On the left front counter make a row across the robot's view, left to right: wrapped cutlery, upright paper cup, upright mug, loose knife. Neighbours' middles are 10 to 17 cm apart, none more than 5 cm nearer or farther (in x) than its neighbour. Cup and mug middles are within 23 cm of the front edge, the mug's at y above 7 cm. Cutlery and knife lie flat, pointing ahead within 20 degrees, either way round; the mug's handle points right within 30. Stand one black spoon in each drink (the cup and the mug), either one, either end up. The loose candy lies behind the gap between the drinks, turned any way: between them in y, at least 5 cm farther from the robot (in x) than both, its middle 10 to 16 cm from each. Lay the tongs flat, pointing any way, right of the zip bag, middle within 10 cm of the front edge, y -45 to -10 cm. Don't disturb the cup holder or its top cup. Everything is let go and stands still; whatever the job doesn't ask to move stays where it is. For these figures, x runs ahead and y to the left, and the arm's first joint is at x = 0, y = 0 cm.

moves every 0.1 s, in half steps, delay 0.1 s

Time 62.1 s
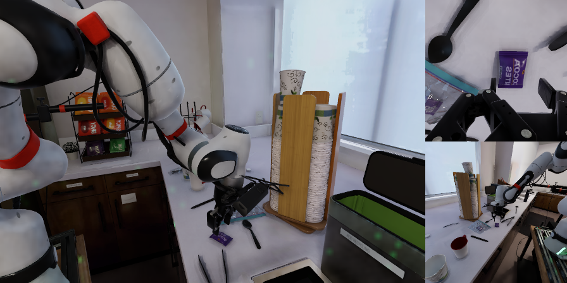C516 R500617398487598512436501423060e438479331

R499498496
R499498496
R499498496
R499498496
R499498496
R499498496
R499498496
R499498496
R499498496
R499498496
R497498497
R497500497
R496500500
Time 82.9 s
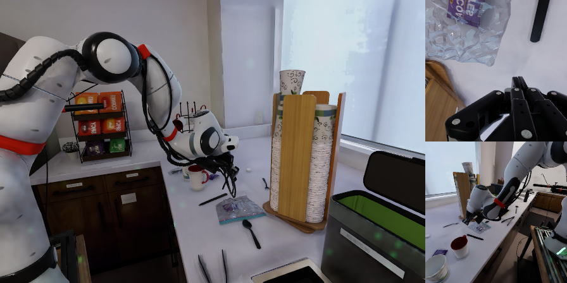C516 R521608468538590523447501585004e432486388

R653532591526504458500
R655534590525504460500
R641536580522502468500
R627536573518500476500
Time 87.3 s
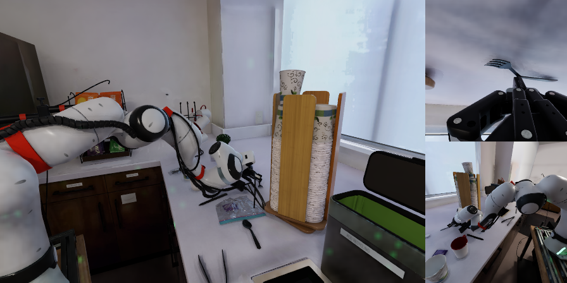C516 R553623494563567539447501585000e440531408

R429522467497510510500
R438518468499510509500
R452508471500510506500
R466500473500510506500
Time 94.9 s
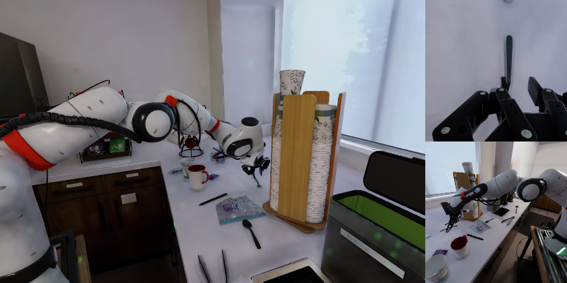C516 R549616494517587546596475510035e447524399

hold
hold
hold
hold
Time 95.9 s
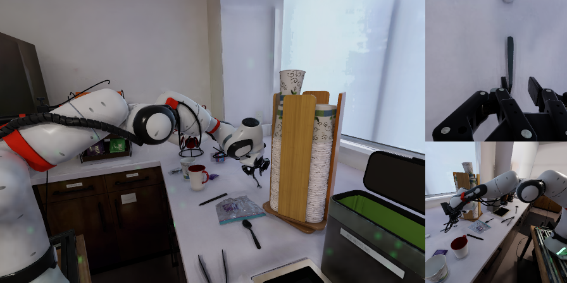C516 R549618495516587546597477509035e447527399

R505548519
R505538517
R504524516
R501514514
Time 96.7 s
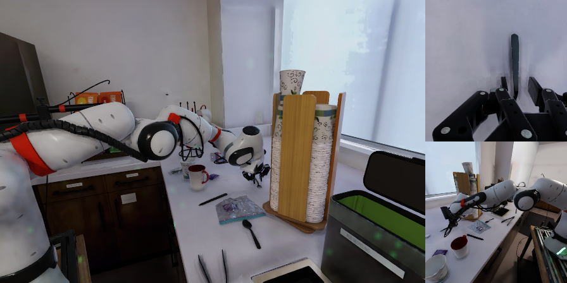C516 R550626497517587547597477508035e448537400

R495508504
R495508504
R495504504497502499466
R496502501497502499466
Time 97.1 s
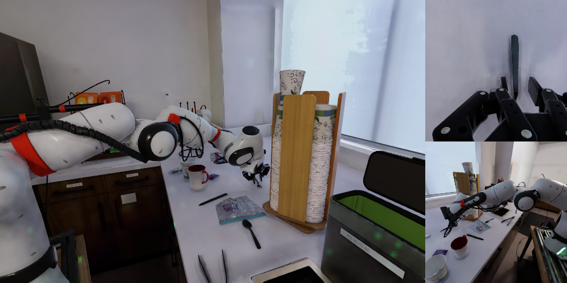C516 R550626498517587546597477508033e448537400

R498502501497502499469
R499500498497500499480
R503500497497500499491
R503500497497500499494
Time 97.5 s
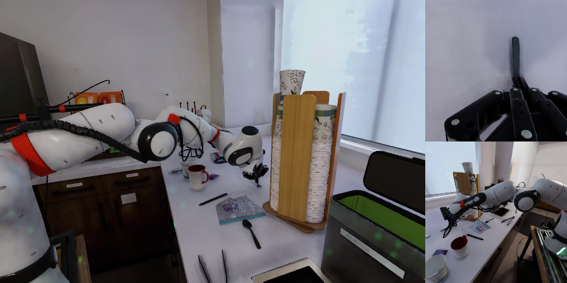C516 R549626499517587546597477508006e448538401

R503500497497500499494
R501500497497500499494
hold
hold
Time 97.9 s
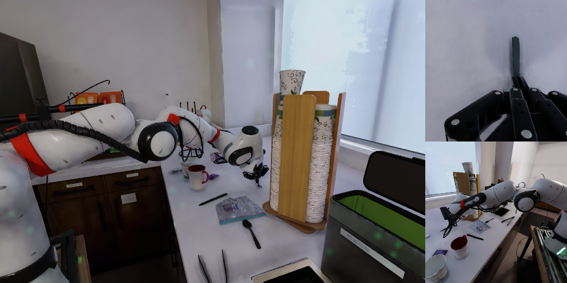C516 R550626498517587546597477508006e448538401

hold
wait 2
R499472498497500499495
R497444499
R472400494481492495494
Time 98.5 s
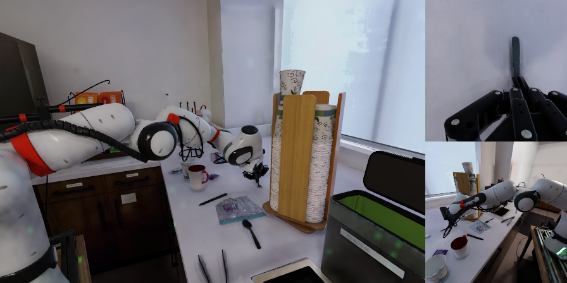C516 R550625498518587545597476508006e447537401

R446362489465486492495
R404346479446482489494
R373346470437480488494
R349366460430478486494
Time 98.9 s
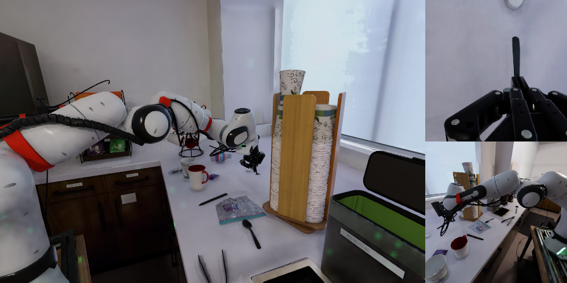C516 R547612499521592534594472518006e444528404

R339388449428478487494
R336410444428476485494
R336422444428474485494
R337428445428474487494
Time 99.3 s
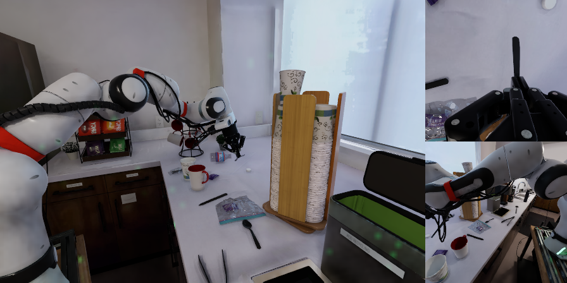C516 R524590497530595496587474542006e425509411

R337430450428474487495
R338432454433474488494
R340436459437474488494
R358450461448476492494
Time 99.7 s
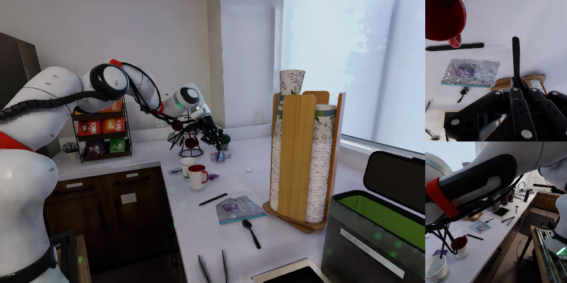C516 R501578492542584465579485559006e409502416

R374462463455480496494
R402488463466484500495
R424506465474486504495
R452526469483490507495
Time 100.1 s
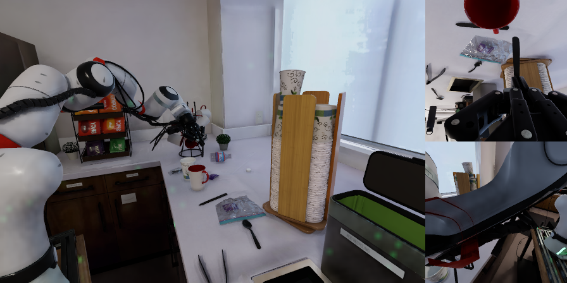C516 R483572490551571451573494568006e398500418

R470536473490492508494
R481536479495494508494
R486534486497494510495
R484538493499492509495
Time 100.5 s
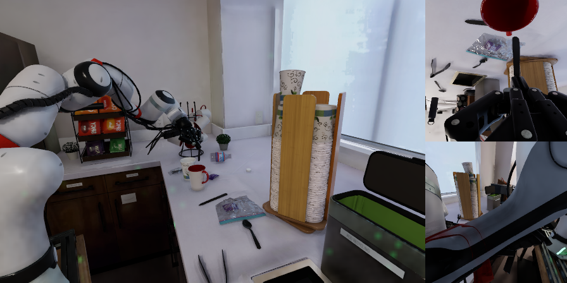C516 R479575487552568448573497568006e395500418

R485544499499492509495
R484564502501492508495
R483580505501492508495
R481600505502492510495
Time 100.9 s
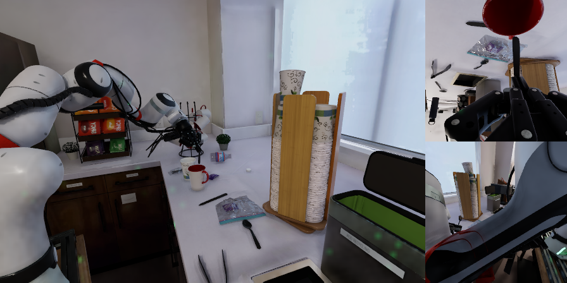C516 R480579486552567447573498568006e395501418

R481610505502492510495
R481610507502492510495
R483604507502494512494
R483586507502494512495
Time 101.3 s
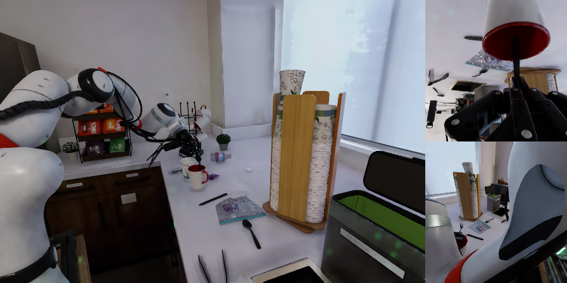C516 R479591486553566447572497569006e395505421

R483572507503494514495
R483550507503496514495
R483536507505496513495
R484526508505496513495
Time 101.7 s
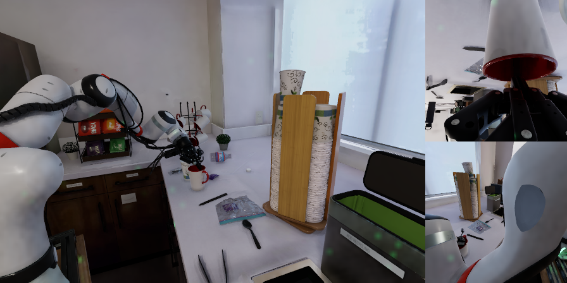C516 R479599486554565447572498570006e395509422

R484524508506496515495
R484524508506496515495
R484524508506496515495
R484520504503496514495
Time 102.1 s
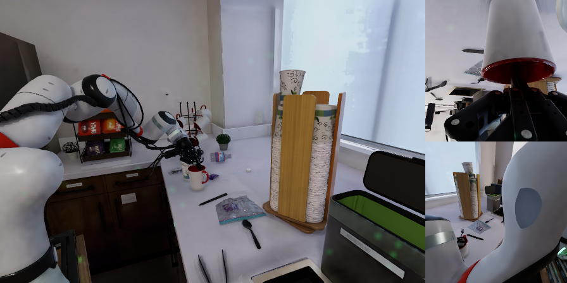C516 R479600486554566448571497570006e395509422

R487510501502496510495
R490502497499498509495
R492498495498498507495
R495496493
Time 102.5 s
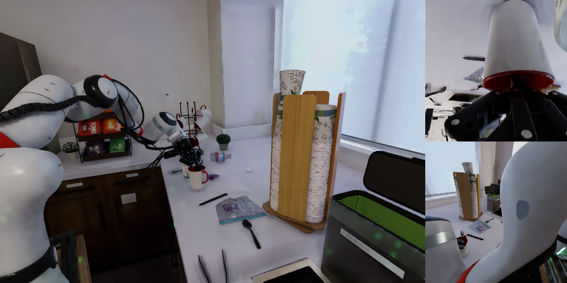C516 R477602488551569449571499571006e396509422

R498496494
R498498494
hold
hold
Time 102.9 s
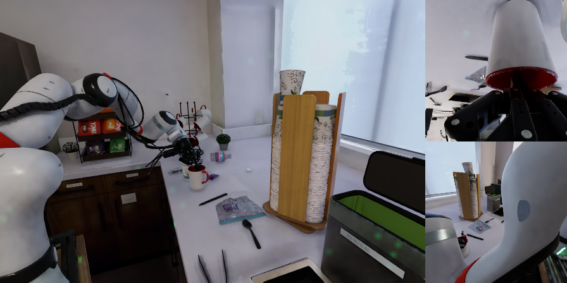C516 R477602487550570449571501571006e396508422

hold
hold
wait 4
R501500504501500497516
R501500502501500497516
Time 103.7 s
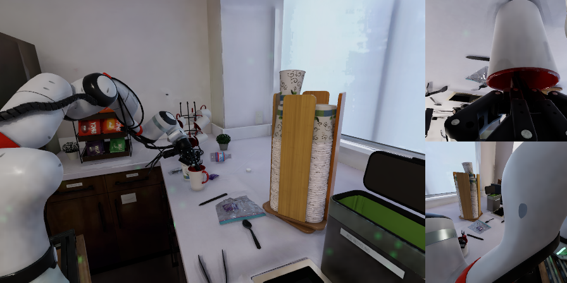C516 R477602487550570449571501571006e396508421

R501498502501500497515
R502496499499500498505
R490476513
R477454524
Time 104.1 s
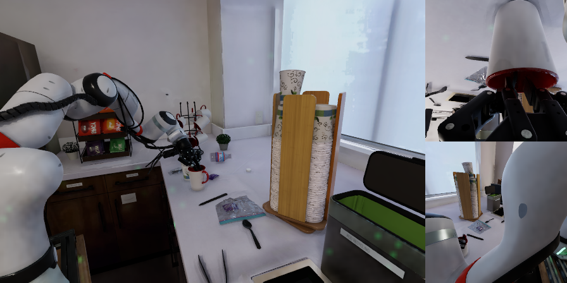C516 R477602487550570449570501571022e396507421

R471432524504502500500
R467418519508504503500
R485414473517508511500
R505416431526512518500
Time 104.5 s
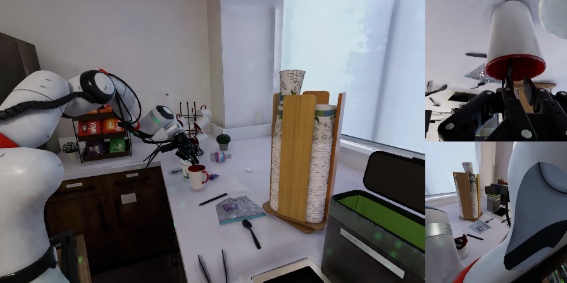C516 R474596490551571452570499572022e395505421

R530432379538516526506
R546448343548518531506
R554474320557522536507
R551498311563522540500
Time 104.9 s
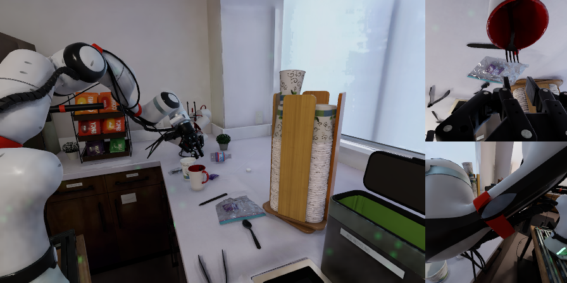C516 R482583479541584464575492566029e398486406

R546524315566520543505
R546536327568518542500
R552544340569518540505
R559546353570518535500
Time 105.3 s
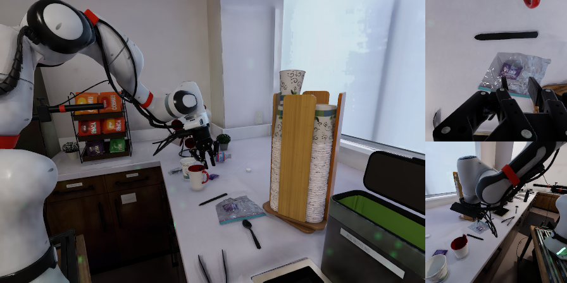C516 R493587453518598491584489553034e406470384

R567548362569520533500
R573548368566520532500
R582550376565518530500
R592552378565518528500
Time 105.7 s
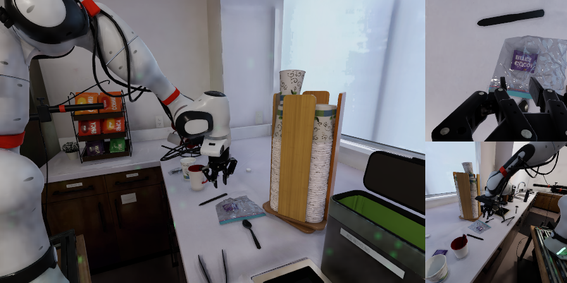C516 R502596429499597526592491538037e414467373

R597560385560516528500
R606564392558514529500
R605564412550510523500
R602564426542508520500
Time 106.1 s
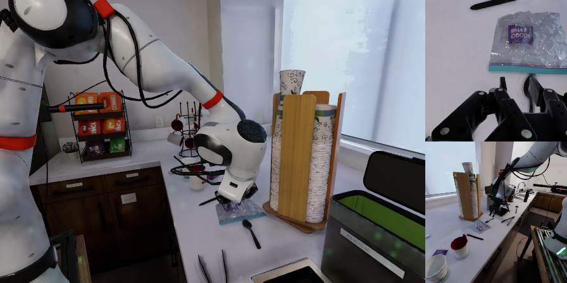C516 R512603408490583555597495525037e427472368

R589560446532504516500
R577554461526502511500
R562548482518500508500
R549544498515500505500
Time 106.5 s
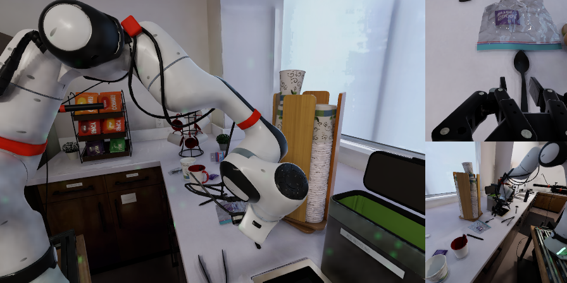C516 R521610397487573567598500520037e441481364

R537532507510498503500
R529520508507498502500
R524510506
R523504504
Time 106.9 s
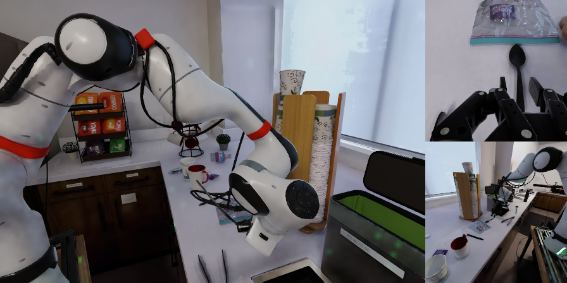C516 R524615396485570570598501520037e446487364

R520502503
R520502501
R517504500
R512506498
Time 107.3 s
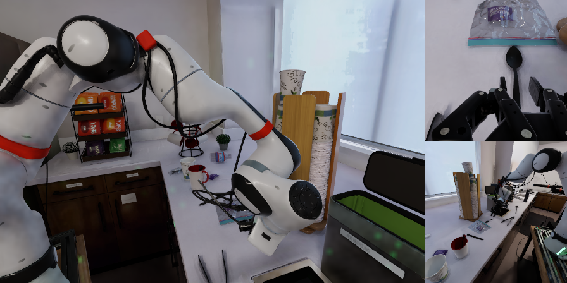C516 R526614397485569571598500520037e447488364

R506506500
R503504501
hold
R498498501
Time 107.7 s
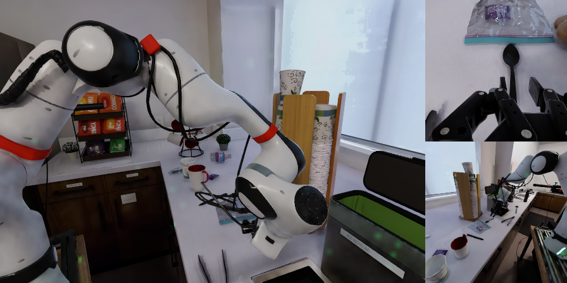C516 R527616396485568572598501520037e449490363

R498496501
R497496499
R497496499
R497496499
R497496499
R497496499
R497496499
R497496499
R497496499
R496496500
R496498500
R496498500
R495500498
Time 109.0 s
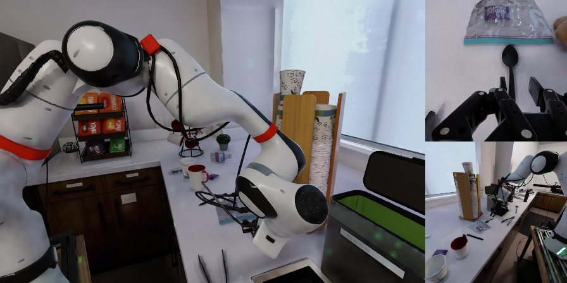C516 R527615397485568572598500520037e449490363

R495500498
R495500498
R496500500
hold
R500516506500498500500
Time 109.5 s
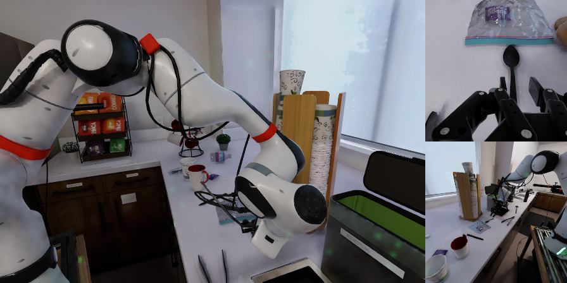C516 R527615397485568572598501520037e449490363

R504532516500494500500
R504546520
R504560522
R510560520
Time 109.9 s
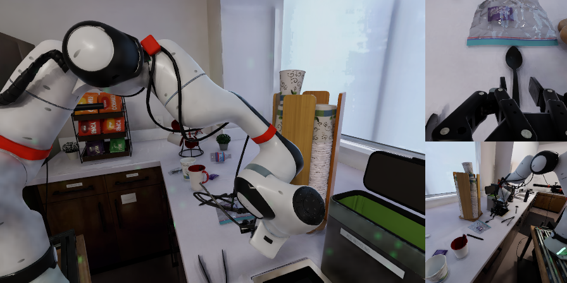C516 R526616398484567572598500522037e449490363

R515558518
R520546514
R523538510
R525530510
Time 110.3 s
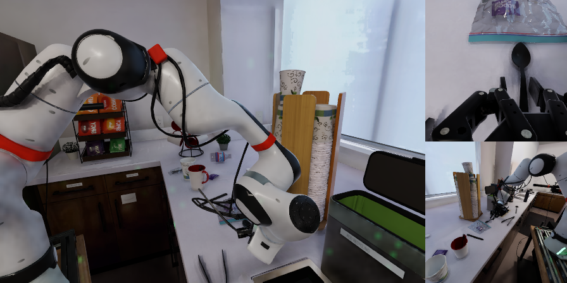C516 R523622400482567572597502523037e451493365

R524524508
R524522508
R524522508
R524522506
R522522507
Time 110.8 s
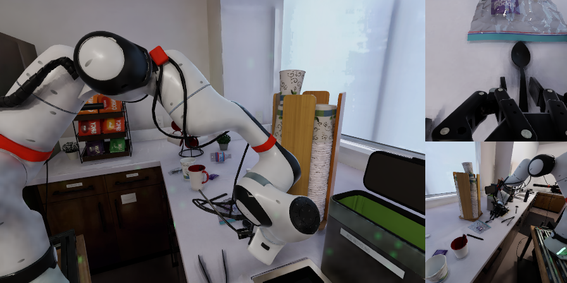C516 R524623400482567572597501523037e451494365

R519520505499500498464
R512514504499500498464
R509506501499500498467
R504500500500500500478
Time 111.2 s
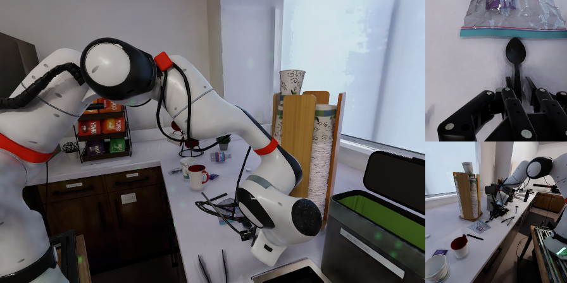C516 R526625401483568571597501523017e453496365

R502496499500500500488
R497498499500500500491
R497496497500500500491
R497496497500500500491
R497496497
R496496500
R496496500
R496496500
R496496500
R496496500
R496496500
R496496500
R496496500
R496496500
R496496500
R496498500
R496498500
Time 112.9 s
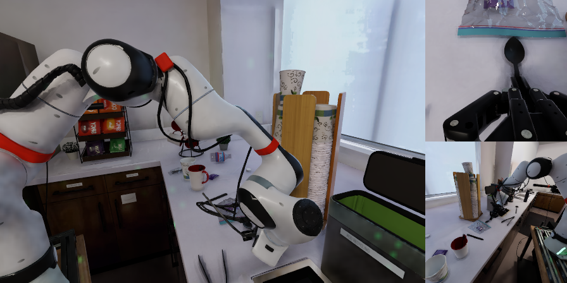C516 R527625401483568571597500523009e453496365

hold
hold
hold
hold
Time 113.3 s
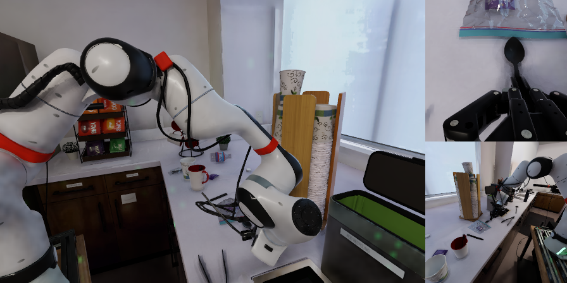C516 R526625401483568572597500523009e452495365

hold
R500478500
R500456500
R483430517493494494491
R464412535487490490491
R434402567480482482491
R409396591474478478491
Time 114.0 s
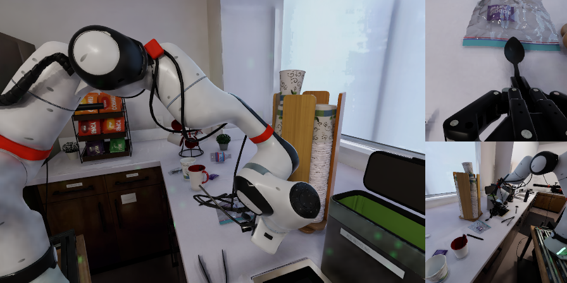C516 R526616403484570569596496527009e447489366

R391398607468474474491
R384400610467474470491
R382402606465472466491
R382406600467470464491
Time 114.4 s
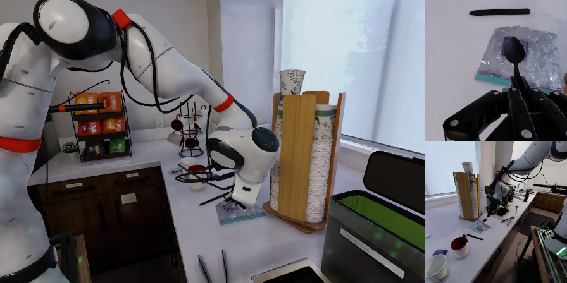C516 R515604417485580558590487541009e432476370

R387406596466470462491
R391408594466470462491
R395412599466468462491
R401416605465468460491
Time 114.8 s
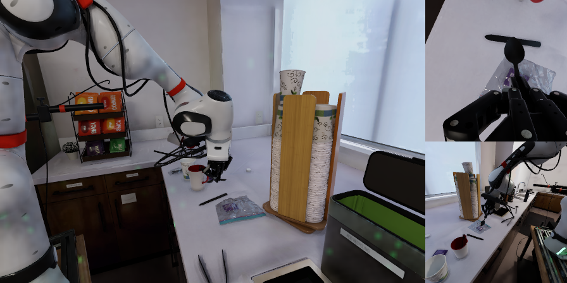C516 R496589436495593537574479564009e411465367

R415430617467468459491
R426444630467470459491
R440460639467470459491
R454470651467472459491
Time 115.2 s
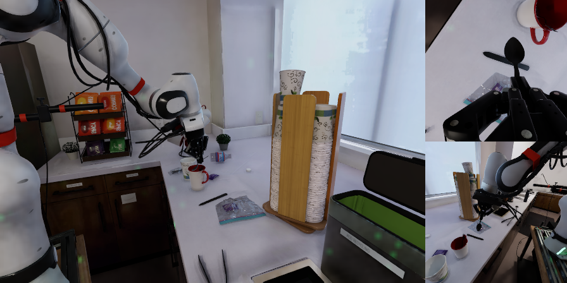C516 R480577454512597520553477582009e401462365

R468478661466472462491
R477486668464474463491
R487494675464476463491
R491498680464478463491
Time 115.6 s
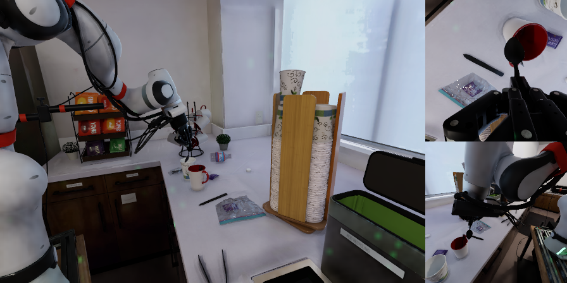C516 R471572473528596510533480593009e400463371

R494502676467482466491
R495506669471484469491
R500508648476490473491
R503510630480494476491
